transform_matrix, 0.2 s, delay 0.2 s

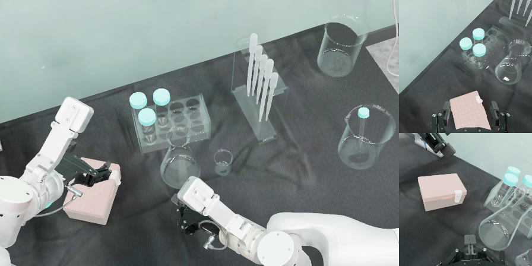R 480 106 99, 77 47 -43, 59 -78 22, 0. L 571 245 183, 58 -46 -67, -71 -68 -15, 66. Camera 58 201 1048, 50 -16 -85, -31 -95 0
right matrix: 0.234 0.591 0.772 0.480 0.424 -0.777 0.465 0.106 0.875 0.219 -0.433 0.099; gripper: 0.000
left matrix: 0.384 -0.715 0.585 0.571 -0.564 -0.683 -0.464 0.245 0.731 -0.152 -0.665 0.183; gripper: 0.066

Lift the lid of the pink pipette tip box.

right matrix: 0.162 0.688 0.708 0.493 0.456 -0.688 0.564 0.200 0.875 0.231 -0.425 0.061
left matrix: 0.382 -0.711 0.590 0.535 -0.629 -0.668 -0.398 0.301 0.677 -0.219 -0.703 0.095
